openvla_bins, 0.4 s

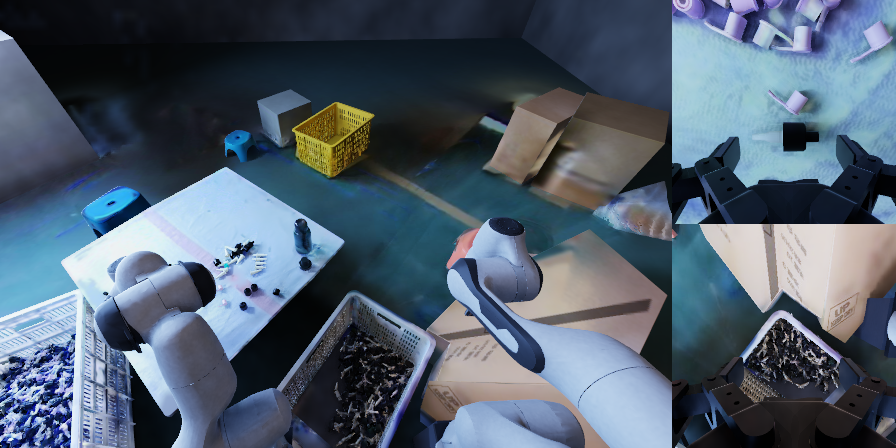R 378 223 877, 4 67 74, 7 74 -67, 85. L -664 346 1142, 0 68 73, 94 25 -23, 85. Camera 1114, -1 -67 -74

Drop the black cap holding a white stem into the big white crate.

128 128 128 128 128 128 255 128 134 134 128 128 128 255
